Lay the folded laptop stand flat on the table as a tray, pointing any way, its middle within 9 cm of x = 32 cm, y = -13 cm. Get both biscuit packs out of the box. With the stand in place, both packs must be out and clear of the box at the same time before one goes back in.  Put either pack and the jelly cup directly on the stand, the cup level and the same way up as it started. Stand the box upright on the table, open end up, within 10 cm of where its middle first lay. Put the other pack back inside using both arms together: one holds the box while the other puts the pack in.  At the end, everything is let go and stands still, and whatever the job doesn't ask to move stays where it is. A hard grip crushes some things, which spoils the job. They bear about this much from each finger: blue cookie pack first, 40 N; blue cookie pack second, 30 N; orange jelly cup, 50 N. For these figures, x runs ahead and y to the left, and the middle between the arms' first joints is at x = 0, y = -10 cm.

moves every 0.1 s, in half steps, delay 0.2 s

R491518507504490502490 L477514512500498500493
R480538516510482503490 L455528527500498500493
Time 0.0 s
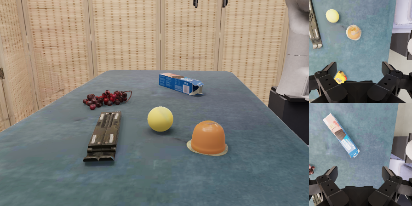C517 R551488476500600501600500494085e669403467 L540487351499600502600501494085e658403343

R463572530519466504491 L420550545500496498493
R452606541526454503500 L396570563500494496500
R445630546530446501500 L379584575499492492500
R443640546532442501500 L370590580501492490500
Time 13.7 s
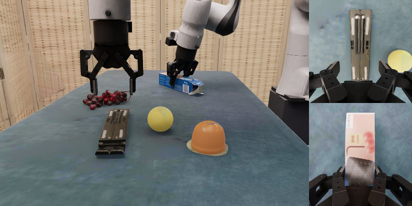C517 R528557497482594529585500553047e597405483 L480539392499600498600501506074e575413359

L501498506
hold
hold
hold
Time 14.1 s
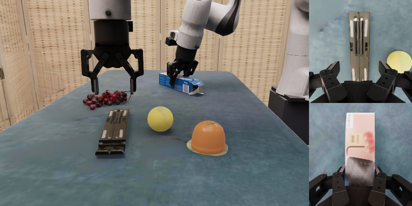C517 R528557497482594529585500553047e597405483 L480539393499600499600501505074e575413359

hold
hold
hold
hold
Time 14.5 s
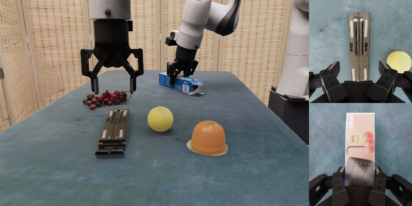C517 R528557497482594529585500553047e597405483 L480539393499600500600501505074e575413359

hold
hold
hold
L500532500
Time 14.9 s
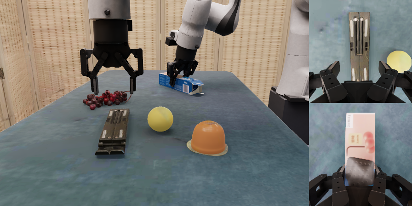C517 R528557497482594529585500553047e597405483 L480539393500600500600500505074e574413359

L500560500
L500558500
L494566501
L490562501
L488558501
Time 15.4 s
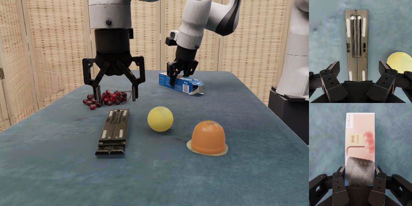C517 R528557497482594529585500553047e597405483 L482545393502600500600498505074e572415360

L488548499
L488540497
L488532497
L486526498
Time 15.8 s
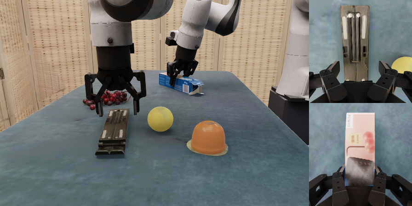C517 R528557497482594529585500553047e597405483 L482554394503600500600497505074e568419361

L485520496499500506500
L485520496499500506500
L487520495499500506500
L487522495499500506500
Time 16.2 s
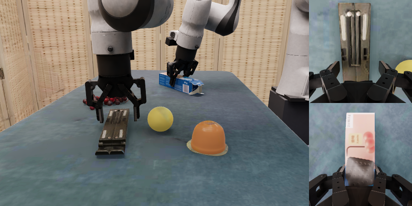C517 R528557497482594529585500553047e597405483 L482557394503600501600497505074e566421361

L487522495499500506500
L487516495499500506500
L487510495499500506500
L487506495499500506500
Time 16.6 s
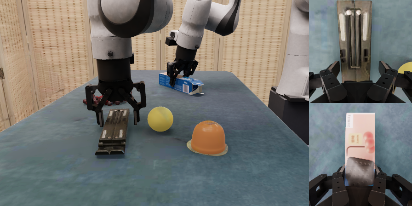C517 R528557497482594529585500553047e597405483 L482559394503600501600497505074e565422361

L487504495499500506500
L491502495499500506460
L492502497499500506460
L494504497498502504460
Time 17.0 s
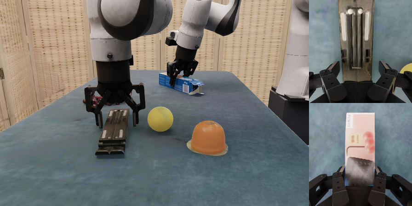C517 R528557497482594529585500553047e597405483 L481560394502600501600498506074e564423361

L496504496496502504471
L499500494496502504478
L498498496496502504478
L498498496496502504478
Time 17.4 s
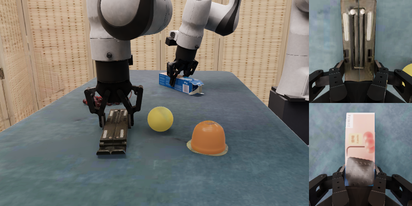C517 R528557497482594529585500553047e597405483 L481560394502600501600498506053e564423361

L498498496
L498498496
L497498494
L498498496
L500498496
hold
L502500496
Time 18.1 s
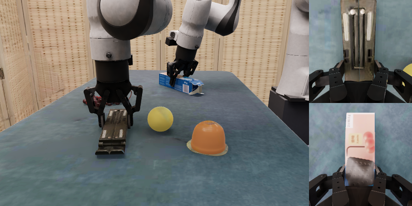C517 R528557497482594529585500553047e597405483 L480560394501600501600499505053e564423361

L502500496
L504500496
L504500496
L504500496
L504500496
L504500496
L504500496
L506500495
L506500497
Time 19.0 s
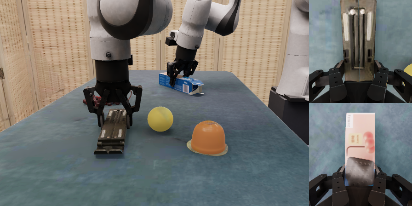C517 R528557497482594529585500553047e597405483 L480559394500600501600500504053e565423362

L506500497
L508500497
L508500497
L508500497
L508500497
L508500497
L508500497
L506500497
L506500497
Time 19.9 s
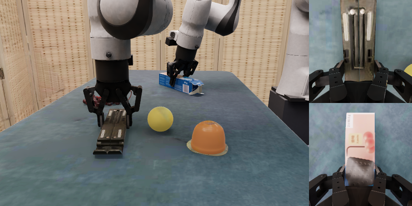C517 R528557497482594529585500553047e597405483 L480559394500600500600500504053e565423362

L506500497
L506468497
L506438497
L506390497
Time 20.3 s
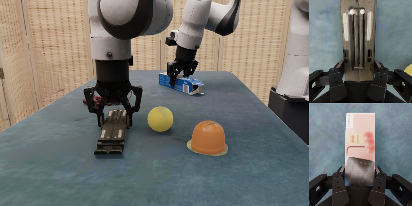C517 R528557497482594529585500553047e597405483 L480559394500600500600500505053e566422362

L508348499
L542344516
L580358532502502498490
L622406553504504496490
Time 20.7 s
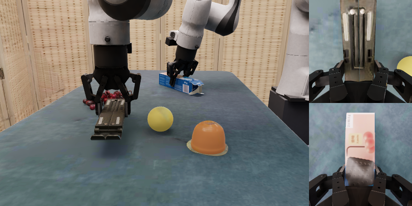C517 R528557497482594529585500553047e597405483 L479546393498600499600502505053e572416361

L650448567504506496490
L662476569503506494490
L660486569504506496490
L652484568504504500490
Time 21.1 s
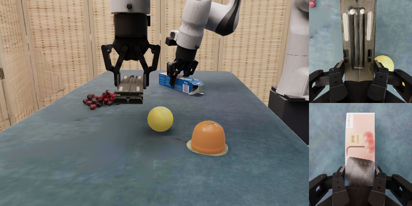C517 R528557497482594529585500553047e597405483 L497536401499600498600501502053e584407360

L648480567504504502490
L646476567506504501490
L644474565506506501490
L644476565506506501490
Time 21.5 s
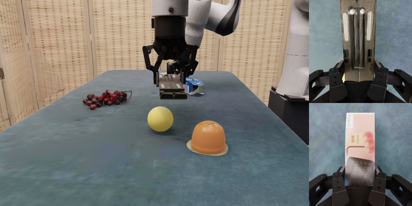C517 R528557497482594529585500553047e597405483 L519537412500600498600500499053e595402361

L642476565504504502490
L629506561504504502490
L615534556
L574572536
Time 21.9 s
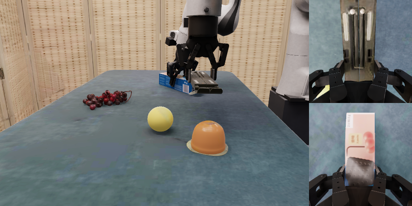C517 R528557497482594529585500553047e597405483 L541537421499600498600501495053e604399362

L538602520
L507600513
L492592515
L486576518
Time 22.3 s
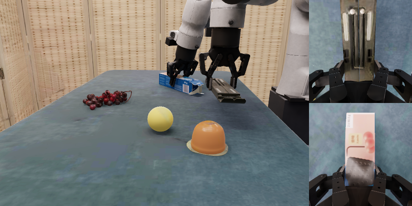C517 R528557497482594529585500553047e597405483 L552548424497600499600503495053e603400365

L482560522
L481534526
L479518528
L479506528
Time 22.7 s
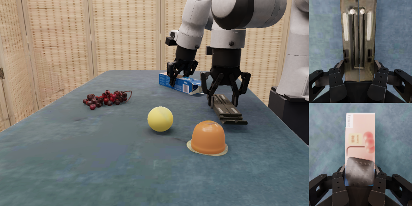C517 R528557497482594529585500553047e597405483 L553558422499600499600501495053e594404369

L479500526
L480500524
L480500522
L480500522
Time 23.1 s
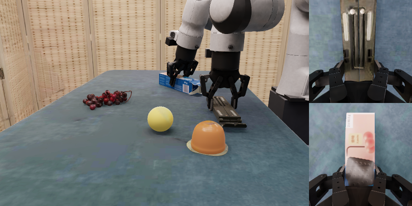C517 R528557497482594529585500553047e597405483 L553559423499600499600501495053e593405370

L480500522
L480500522
L480500522
L484502520
L491506513
L497508506
L500506500
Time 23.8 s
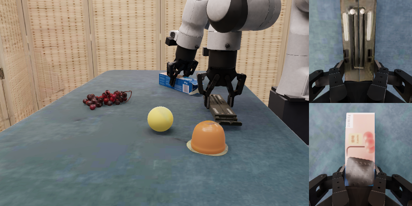C517 R528557497482594529585500553047e597405483 L550558426498600500600502495053e592405370

hold
hold
hold
hold
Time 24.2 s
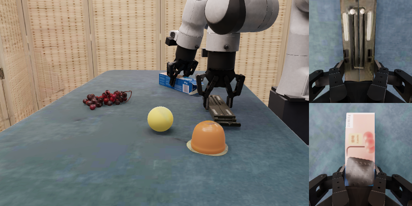C517 R528557497482594529585500553047e597405483 L550559426499600500600501495053e591406371

L500500500500502498522
L500500498500502498522
L502500498498502498522
L502500498498502498515
L502502498
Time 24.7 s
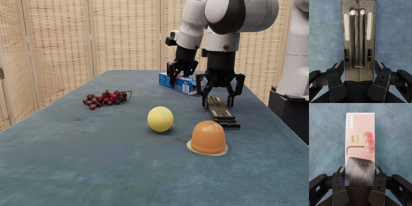C517 R528557497482594529585500553047e597405483 L550559426499600501600501495071e591406371

L504502498
L504502498
L504502496
L504502496
L504502496
L504502496
L504502496
L504470498
L502436500
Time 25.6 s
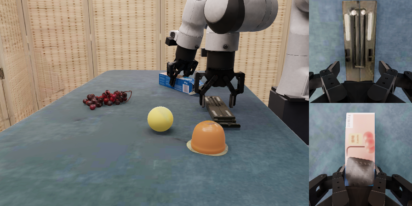C517 R528557497482594529585500553047e597405483 L550559426499600500600501495074e592406371

R500472498 L499390486502500500511
R500442498500504500490 L493352469502500502511
R499432488506518501490 L479364418502500504511
R506426479514530502490 L470392372
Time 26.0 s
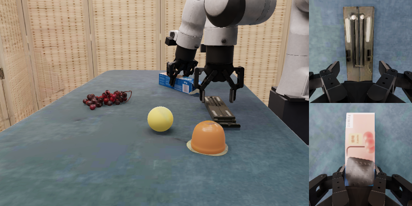C517 R527556497483594528585500553047e598405482 L550553427501600499600499495079e595404368

R519440470520540502490 L470436334
R522454461522546502490 L471468318
R522466459522550502490 L473486318
R518472460522552502490 L473488326
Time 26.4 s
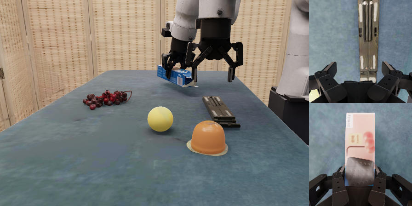C517 R524547494487592537592497539047e603402477 L541537409500600499600500494085e609397358

R510472465520552502490 L472486334
R501472468521552504490 L473484340
R497474470523552504490 L479482361
R497478468523552504490 L485482381
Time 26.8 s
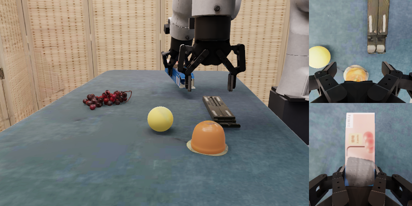C517 R527543488498588548599494515047e604401472 L534537384501600499600499494085e612396352

R496484464522552502490 L498484426
R494490462520552502490 L510486461
R492494463520554502490 L519488486
R492496463520554502490 L520488496
